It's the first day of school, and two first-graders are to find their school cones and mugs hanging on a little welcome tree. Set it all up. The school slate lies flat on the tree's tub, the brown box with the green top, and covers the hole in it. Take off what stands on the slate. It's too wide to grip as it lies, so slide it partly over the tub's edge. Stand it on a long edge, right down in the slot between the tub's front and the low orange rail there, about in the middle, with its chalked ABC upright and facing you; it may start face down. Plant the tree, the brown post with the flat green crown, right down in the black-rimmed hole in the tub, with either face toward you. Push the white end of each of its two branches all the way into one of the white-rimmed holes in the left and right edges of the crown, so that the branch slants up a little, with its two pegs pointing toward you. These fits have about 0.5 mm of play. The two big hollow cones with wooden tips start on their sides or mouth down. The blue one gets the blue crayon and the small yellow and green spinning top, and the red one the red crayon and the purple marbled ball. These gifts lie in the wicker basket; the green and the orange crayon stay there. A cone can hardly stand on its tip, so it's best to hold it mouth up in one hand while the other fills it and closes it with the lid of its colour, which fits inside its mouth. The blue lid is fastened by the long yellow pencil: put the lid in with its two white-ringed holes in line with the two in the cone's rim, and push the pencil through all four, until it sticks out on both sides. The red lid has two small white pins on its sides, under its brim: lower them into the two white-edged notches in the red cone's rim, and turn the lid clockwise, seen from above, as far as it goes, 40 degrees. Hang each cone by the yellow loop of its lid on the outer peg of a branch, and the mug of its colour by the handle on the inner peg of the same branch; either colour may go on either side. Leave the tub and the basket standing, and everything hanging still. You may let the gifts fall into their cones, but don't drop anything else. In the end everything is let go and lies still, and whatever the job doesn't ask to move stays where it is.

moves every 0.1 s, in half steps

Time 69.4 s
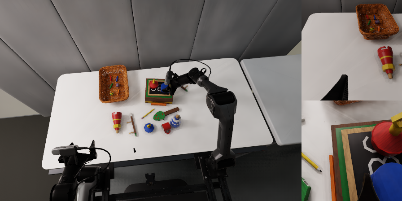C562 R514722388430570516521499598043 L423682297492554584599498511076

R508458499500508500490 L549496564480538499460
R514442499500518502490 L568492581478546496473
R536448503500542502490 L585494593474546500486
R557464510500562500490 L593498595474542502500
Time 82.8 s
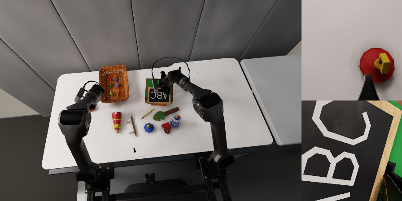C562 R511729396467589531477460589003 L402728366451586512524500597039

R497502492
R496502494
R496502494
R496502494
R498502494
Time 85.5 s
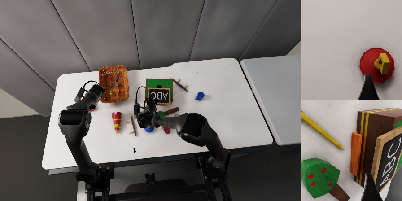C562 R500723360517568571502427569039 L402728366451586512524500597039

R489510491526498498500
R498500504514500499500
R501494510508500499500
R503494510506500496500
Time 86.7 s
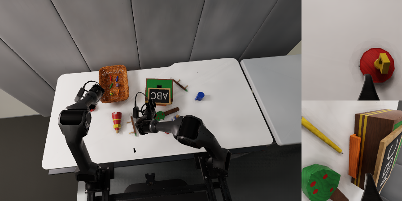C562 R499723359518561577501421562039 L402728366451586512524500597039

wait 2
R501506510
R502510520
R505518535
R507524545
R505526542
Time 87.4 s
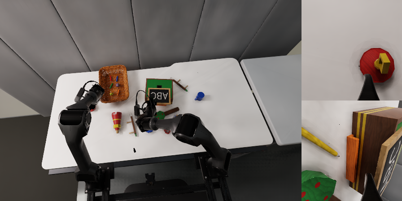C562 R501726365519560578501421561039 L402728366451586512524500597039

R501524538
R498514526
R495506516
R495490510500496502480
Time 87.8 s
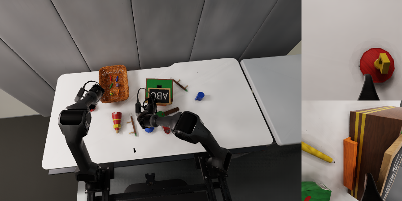C562 R502728369519560578501421561034 L402728366451586512524500597039

R493480508498496502480
R495468508498496502491
R495454510
R497448512498498504480
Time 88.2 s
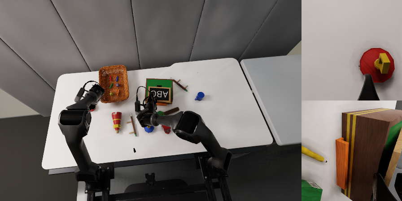C562 R501724370518560578500421561016 L402728366451586512524500597039

R501448514498500504480
R503452514498500502489
R503466512496498500491
R501476508494498498492
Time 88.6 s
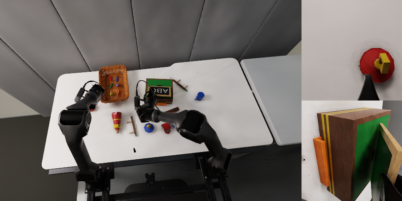C562 R501715374518559579502419559007 L402728366451586512524500597039

R502482504494498500493
R500490498494498500494
R500498496
R500502494
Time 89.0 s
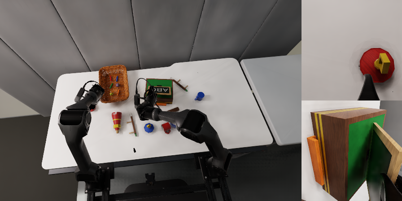C562 R501713374518559579501420560006 L402728366451586512524500597039

R498502494
R500502494
R500502494
R500502496
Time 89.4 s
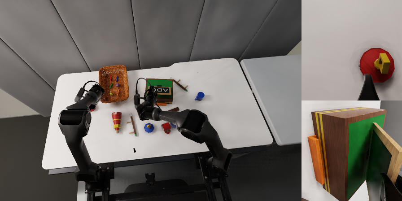C562 R501713374518560578501420560006 L402728366451586512524500597039

R500504496
R498504498
R498504498
R498504498
R498504498
R498504498
R498504498
R498504498
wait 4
R502490502 L523484494505500488493
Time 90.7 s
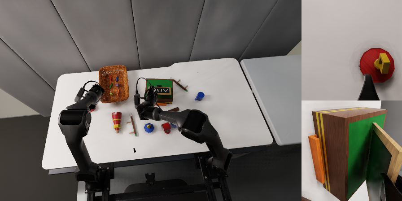C562 R501713374518560578501421561006 L402728366451586513524500597038

R504476502500500502495 L545466489510500477493
R509454513497496518495 L582442480517504461500
R512436525497494534495 L610428476522506451500
R521418536498496560495 L628420473524512448500
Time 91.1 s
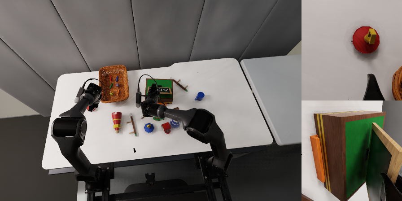C562 R503709375509566575507425565006 L414716363470593522523485596033

R525408538498500578495 L638416474524514448500
R518414525497508592495 L642418475524520450500
R507420515495516600495 L642418475522524453500
R494428504490524602495 L642418475523528456500
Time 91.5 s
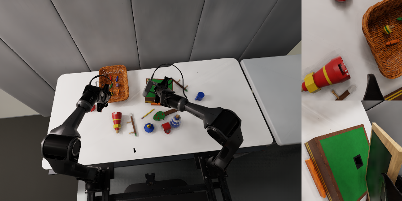C562 R506699377480567571544441568006 L438701359499593536526466590033

R488430501486530601495 L642416475523528456500
R482434499482536601495 L640416474523530458500
R482436501479538599495 L638414476525530458500
R480438502475542596495 L620424481523526466500
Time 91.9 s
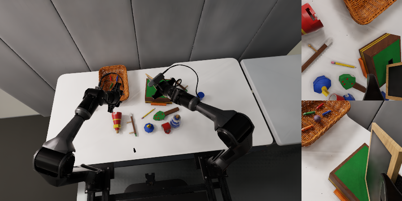C562 R503693376461560569578482560006 L461687355527585545530448580033

R480440504473544596495 L601432486520522469500
R478444504469546594495 L567452495516514479500
R479448506467546592495 L540466501513508487500
R479452508463546590495 L520480505509504493500
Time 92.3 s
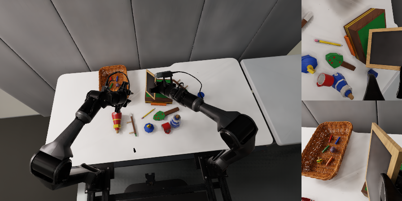C562 R499688376452553570588533535006 L471680353539579548530440574033

R481456509461546589495 L510488507506502496500
R481462509459548587495 L505492508
R481468509457548587495 L503492508
R477476506456548585495 L503492508
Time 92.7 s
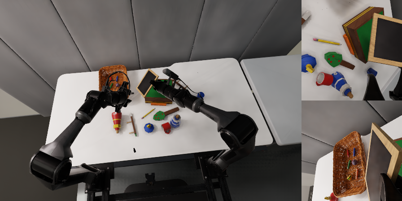C562 R496685377450549571567574497006 L472679353540578548530440574033

R476486504452546583495 L503492508
R472500498450546580495 L503496508
R473510492446546578495 L504498506
R471522482444546576495 L507508511
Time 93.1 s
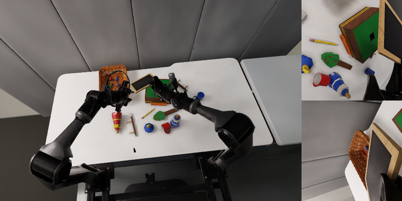C562 R494687376449549571525587458006 L472678354541577550530438572033

R470530474442546574495 L511520513
R473540458447544566495 L518536521
R478546446449542560495 L524550528
R486538447463534545495 L522550524
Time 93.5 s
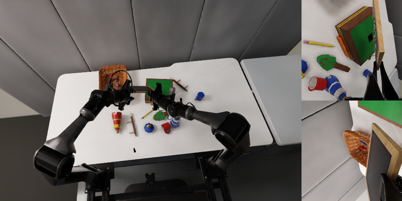C562 R491696368450554568484571431006 L475682358541576551529437572033

R491528455474524532495 L519544519
R492508477489514519495 L511532509
R490492493497506512495 L504524500
R490482503503502508495 L502518496
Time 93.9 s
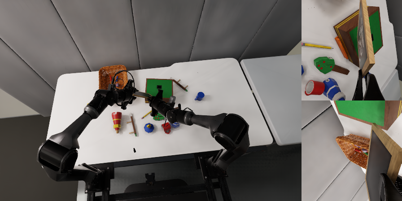C562 R492701363451557567472562427006 L477685360541576551529436571033

R490482505504500506495 L500516496
R490482503504500506495 L500516494
R490482503504500504495 L500516494
R490484503 L500516496
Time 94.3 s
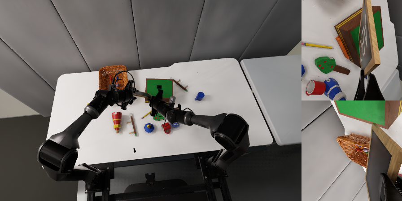C562 R492700363451556567471562427006 L477686359541576550530437572033

R492486503 L500512498
R496488504 L500506498
R498492504
R500496502
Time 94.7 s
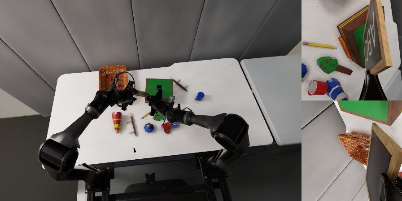C562 R491699364450555568470562428006 L477687359541577549530438572033

hold
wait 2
L504510506
L507520513
L513532519
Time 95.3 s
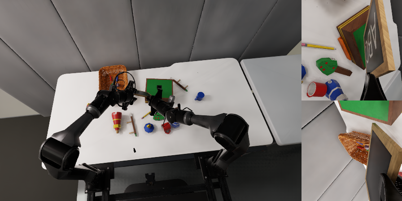C562 R491699364450554568470563428006 L477689360540577550530438572033

L516540521
L516536521
L515528517
L509516511
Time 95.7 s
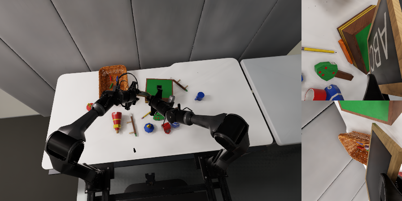C562 R491699364450554568470563428006 L480695363540577549530438573033

L506508506
L504502504
hold
L502498502500502500468
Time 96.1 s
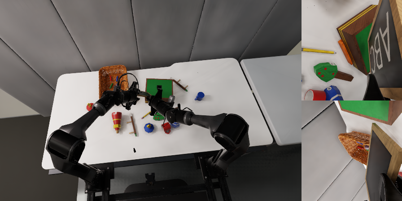C562 R491699364450554568470563428006 L480696364540577549530438573025

L502498502500502500468
L500498502500502500483
L500498502500500500495
L500498500500500500495
L500498500500500500495
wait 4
R500500500500500500524
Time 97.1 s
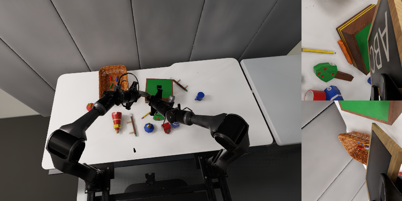C562 R491699364450554568470563428009 L480696364541577549530438572006

R500500500500500500524
R500500500500500500516
R498504498
R498504498
R500504498
R500504498
R500504498
R500502496
R507496488
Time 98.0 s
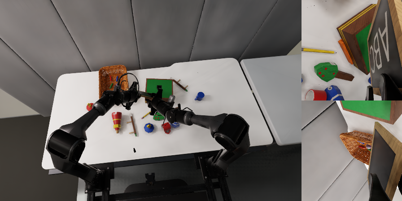C562 R491698364450553568470563429028 L480696364541577549531438572006

R514488479
R525480464500494496500 L500500502498500498495
R531478454501490490500 L500498504496498498495
R528480454508476479500 L498504506483490487495
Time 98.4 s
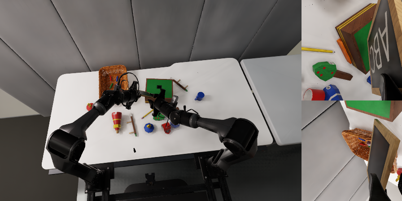C562 R494693361450552569471564429028 L481695364541577549530438572006

R521482455513462467500 L496510506468482478495
R519488463522448451500 L514520499445478464495
R520494471531438438500 L533524490429478453495
R524500478535434430500 L563534491418488446495
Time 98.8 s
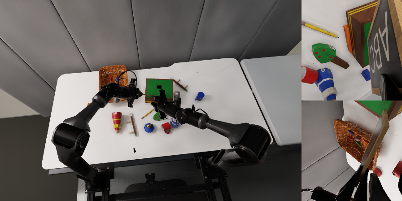C562 R496690354445558560509575435028 L484698365552579532509458590006

R525500482537432429500 L585538494416498444495
R531504486538432427500 L591552515427506450495
R535508489538434425500 L588560533439510457495
R543512489536436422500 L566558535460510469495
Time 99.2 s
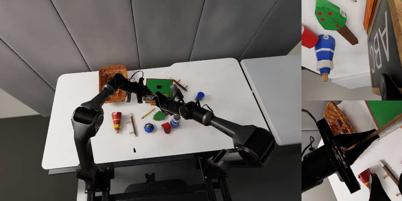C562 R500690350448567552558573464028 L498708370571570503504492600006

R549514490536436422500 L544550531473506480495
R557516492532438420500 L521526518485504489495
R561516491530438420500 L508506505492502493495
R563516491526442422500 L502496496494500496495
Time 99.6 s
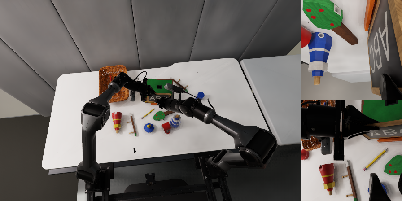C562 R508693348460578548589545501028 L502713374575566497506498600006

R563514489524444424500 L500494494494500496495
R553512490517456437500 L500494494494500496495
R543508489512466451500 L500494494494500496495
R527504494506480470500 L498496496
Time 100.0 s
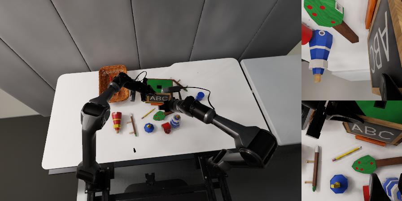C562 R515695346474584547595515526028 L502713373576565496506500600006

R516502497503490484500
R508500499503496492500
R506498500502498494500
R506498500
